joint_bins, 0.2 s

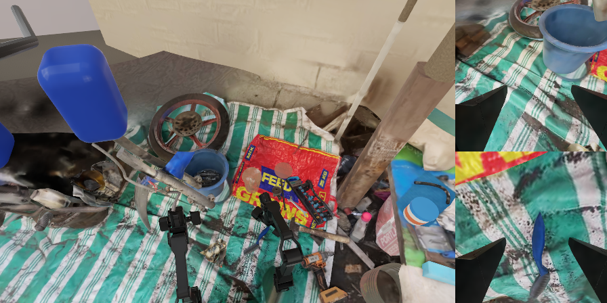R joints 2 94 67 -63 1 55, 284 -213 81, -1 -2 -100, -80 -60 2, 86. L joints 0 70 74 -45 0 0, 352 220 272, 76 1 -65, 1 -100 0, 86. Camera -207 93 1518, 58 -11 -81, -18 -98 0

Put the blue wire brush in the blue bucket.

129 130 128 127 129 131 255 128 128 128 128 128 128 255
